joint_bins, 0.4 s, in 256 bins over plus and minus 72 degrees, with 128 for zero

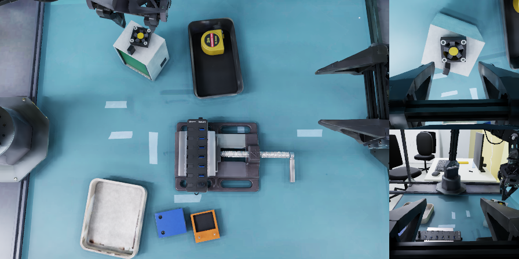R joints 0 -54 67 -1 -15 -1, 2 -181 322, 0 100 3, 100 0 3, 70. L joints 34 8 5 -1 77 -44, 213 140 171, 0 1 -100, -22 -98 0, 56. Camera -152 4 806, 22 3 -98, 0 -100 -3

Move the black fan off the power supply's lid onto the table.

128 128 128 128 128 128 254 128 129 131 128 124 128 203
